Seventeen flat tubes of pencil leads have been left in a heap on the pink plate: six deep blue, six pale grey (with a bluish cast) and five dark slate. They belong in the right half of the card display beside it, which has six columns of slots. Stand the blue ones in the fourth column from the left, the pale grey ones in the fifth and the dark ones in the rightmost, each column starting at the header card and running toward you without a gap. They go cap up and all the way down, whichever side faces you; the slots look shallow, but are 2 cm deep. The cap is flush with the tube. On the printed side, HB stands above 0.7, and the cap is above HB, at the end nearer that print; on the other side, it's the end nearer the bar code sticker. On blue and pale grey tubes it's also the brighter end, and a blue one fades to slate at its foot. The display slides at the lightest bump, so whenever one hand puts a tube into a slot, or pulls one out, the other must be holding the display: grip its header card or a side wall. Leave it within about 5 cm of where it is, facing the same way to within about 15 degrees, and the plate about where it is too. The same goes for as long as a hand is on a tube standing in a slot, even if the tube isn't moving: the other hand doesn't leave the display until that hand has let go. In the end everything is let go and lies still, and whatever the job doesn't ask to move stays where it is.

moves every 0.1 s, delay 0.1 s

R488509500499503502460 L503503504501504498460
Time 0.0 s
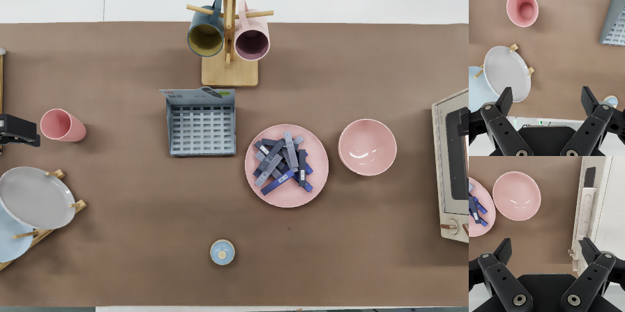C583 R606633278502600494600498500088e600580164 L402634272505600494599496513087e395580157

R476518499497506504460 L506506508501509495460
R464526499496509506460 L510508511502513493460
R467523500496508506460 L509508512502511493468
R465525501497509506473 L508509513502511493484
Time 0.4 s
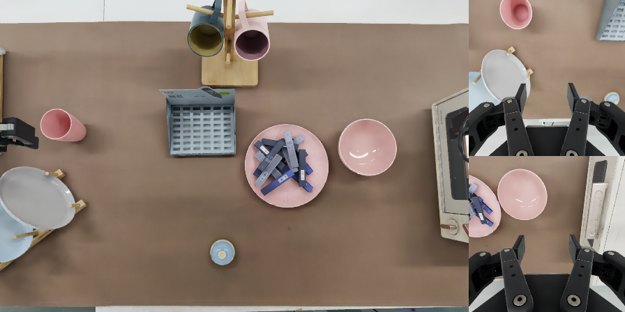C583 R601637277499600491600500496053e600581165 L403635273507600494600493505051e395580158

R463526501497510507484 L509508514503512492493
R459528500496511507492 L510508516503514491500
R467522500497509506500 L508506514503511492500
R466523500497509505500 L508506514503511492500
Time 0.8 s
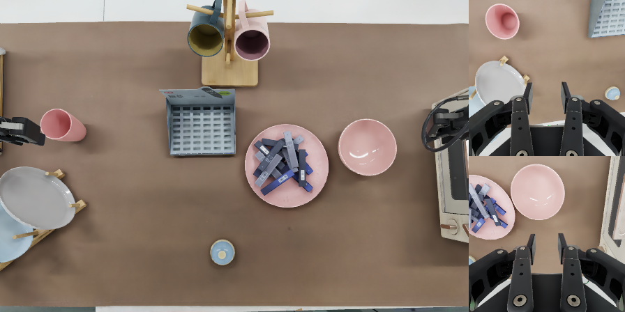C583 R591645277493599486599505487032e599581167 L406637276513599494599487493040e395580160

R464525500496509506500 L509506515504512491500
R459528500496510507500 L510507517504514491500
R467523500497508506500 L507505515504511493500
R467524501496509505500 L508506515504511492500
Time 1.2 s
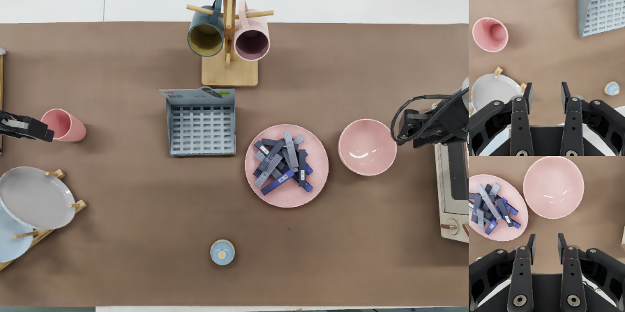C583 R582652276487598483597509479032e598582169 L409640279519598495596480481040e395581162

R465525500496510505500 L509505516505512492500
R460529500495510506500 L510506518505514491500
R467523500497508505500 L507504515504510492500
R467525500496508505500 L508505516505511492500
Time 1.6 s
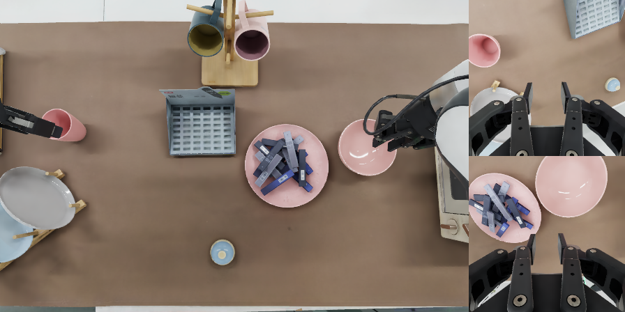C583 R573659276482596479595512471032e597583172 L411642282525597495592475469040e394581165

R465526500496509505500 L508505518506512492500
R461530500495510506500 L510505519506513491500
R469524500496508504500 L508504516505510493500
R469527500496507504500 L508505517505510492500
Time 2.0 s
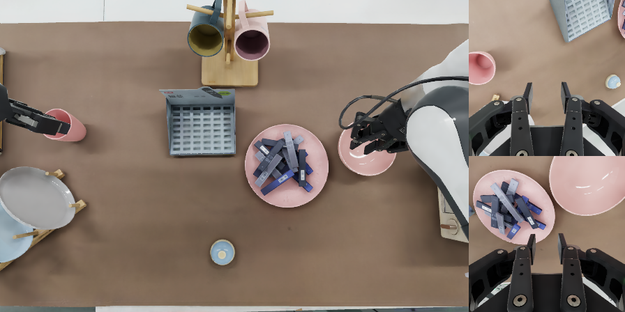C583 R564667275477594476592514464032e595584175 L414645284530595495586470458040e394582167

R467528500496507504500 L509505518506512492500
R463532500496508505500 L510505519507513491500
R470526500497507504500 L508504517506510493500
R472529500498506503500 L508504518507510492500
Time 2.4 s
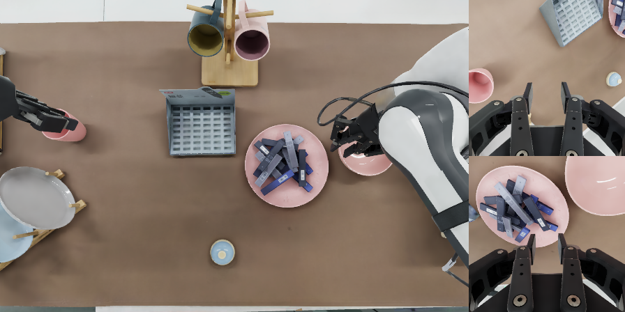C583 R556676275473593474590515458032e594586178 L417647287536593496579467448040e394583170

R472531500498506503500 L510504518507511492500
R469536499498506503500 L511505519508513491500
R475528499498505503500 L509504517506510493500
R482518500499503502500 L512507520508512491500
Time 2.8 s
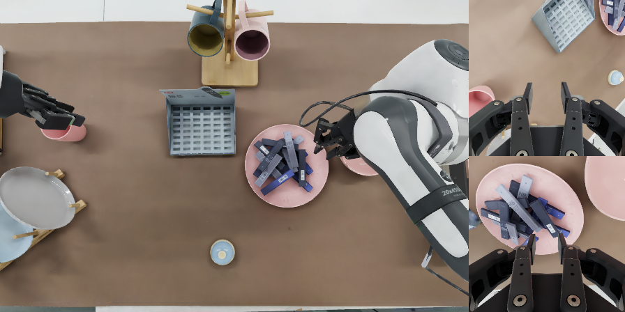C583 R550685275470591473588515455032e592588181 L419650290542591496570465438040e394584172

R489507501499503502500 L515509523510515489500
R492499502500503502500 L518511526513518487500
R493497502500503502500 L520514528514519487500
R493497502500503502500 L521515528515519487500
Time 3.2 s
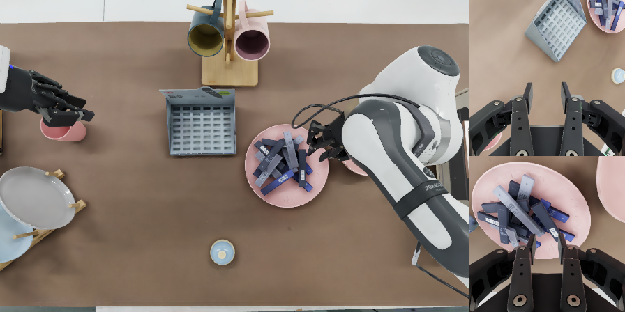C583 R548689275470591472588515454032e591589183 L423653294550587497556465425040e393586176

R495497502 L522515529515519487500
R496498501 L523515528516519487500
R498498500 L524514529517518487500
L525515529517518487500
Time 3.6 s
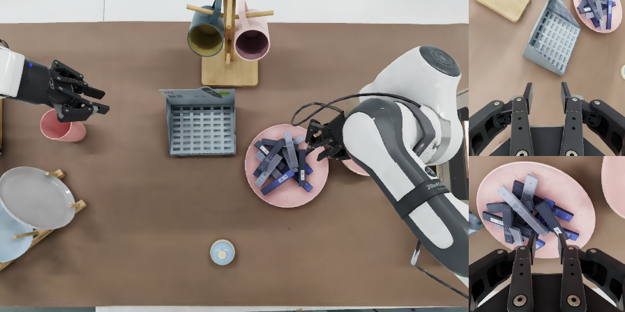C583 R546689275468591472586516452032e591589183 L430659300559581498536471411040e393589182

L526516529518517487500
L528518529518517486500
L528518528518515487500
L522513523514511490500
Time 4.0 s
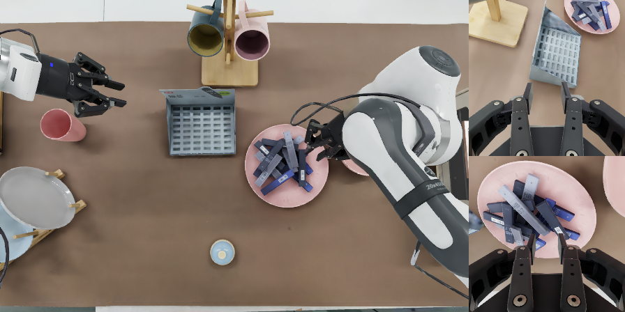C583 R546689275468590472586516452032e591589183 L437665306568573499516483403040e392593188

L520510520511508492500
L518506516509506494500
L517504514508504494500
L515504513507503495500
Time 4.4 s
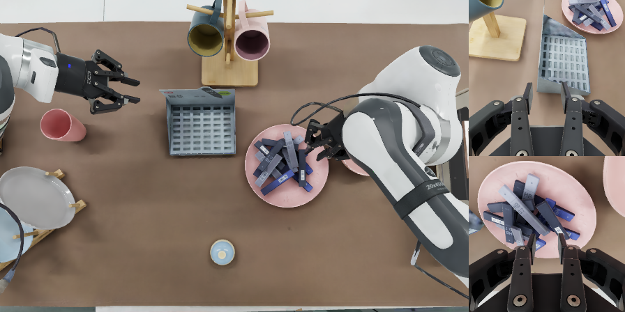C583 R546689275468590472586516452032e591589183 L443671310572569499506492401040e392596193

L513504512506503495500
L511503511505502496500
L511502511505502496500
L511502511505502496500
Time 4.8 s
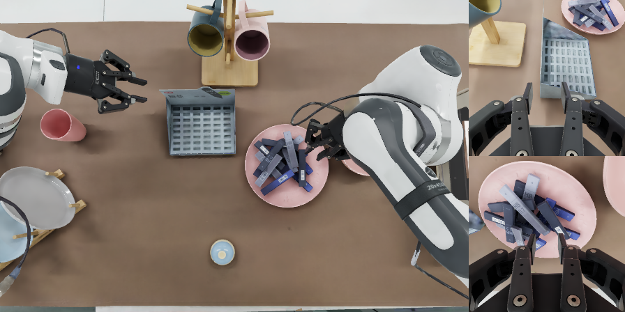C583 R546688275467591473586516452032e591589183 L446673311574567499503495400040e392598195

L511502511505502496500
L510501511504501496500
L508500510503500496500
L506498510503500497500
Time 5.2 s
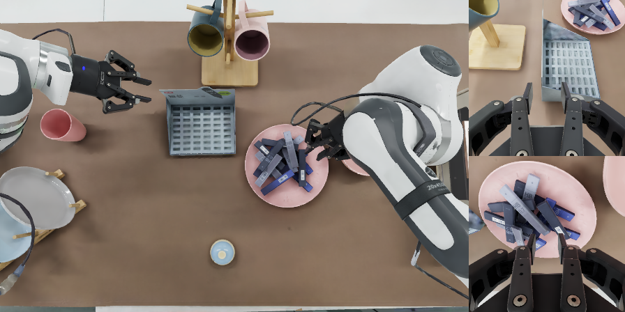C583 R546688275467591473586516452032e591589183 L448674311575566499501497400040e393598196

L504497509503500497500
L504496509503500497500
L504496509503500497500
L503497507502500498500
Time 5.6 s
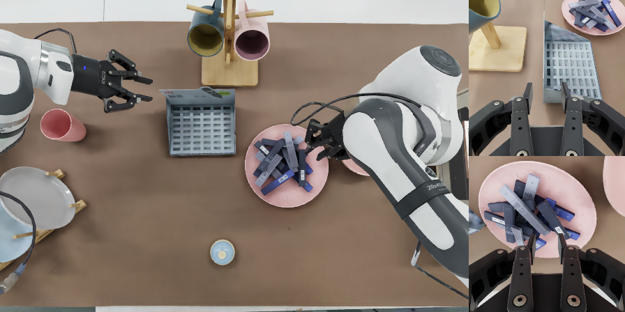C583 R546688275467591473586516452032e591589183 L449674312575566500501498400040e393599196

L502499505
L501500503
hold
hold
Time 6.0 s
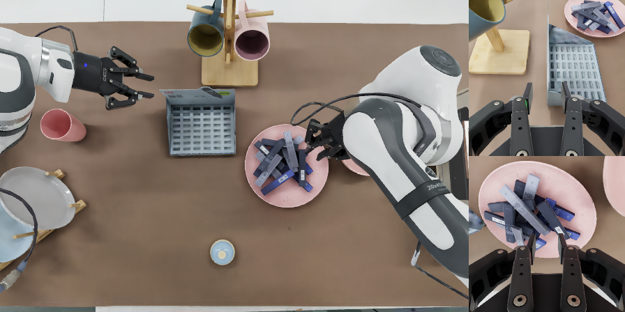C583 R546688275467591473586516452032e591589183 L450674314576565501501500400040e392600197

hold
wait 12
R496500496502504494500 L508507498
R491500492504509488500 L517515497
R488500489506513483500 L522520497
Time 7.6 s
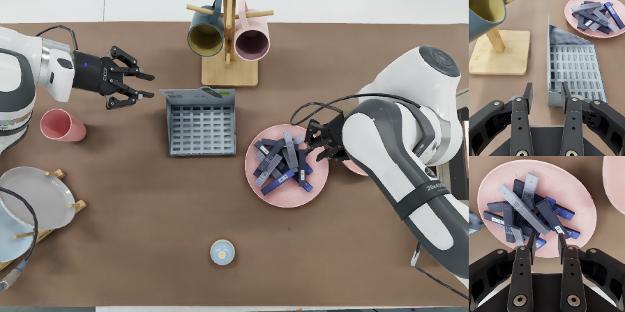C583 R545688275468591473585515449032e591588182 L450674314577564500501500400040e392600197

R486500487508514479500 L525524497
R487499486509515479500 L522523498
R488500487510515479500 L517520499
R490501488511516480500 L510514500
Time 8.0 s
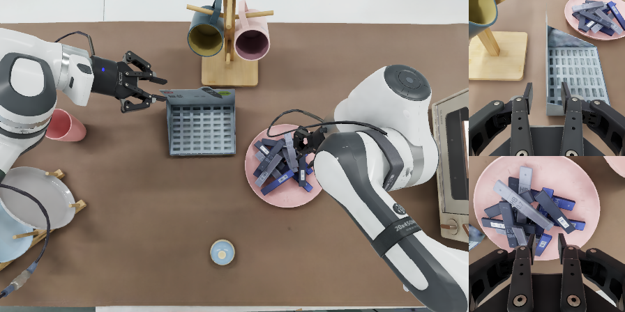C583 R540688270481596481577502437032e589586176 L457679313576564500501499400040e394601198

R491503489512516480500 L505509500
R491505490513516481500 L502506500501499500460
R490506491513515482500 L501504500501499500460
R492512494511511486500 L501504499501500500460
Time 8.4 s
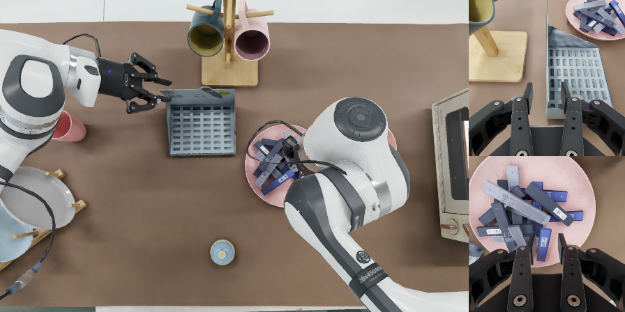C583 R536689266498600491564494423032e587583170 L458681313576564500501499400032e395602199

R495517498509508490500 L501504498500500500476
R499515503507504494500 L501503498500500500492
R502516506506501496500 L501502499
R502515508505500497500 L500502498
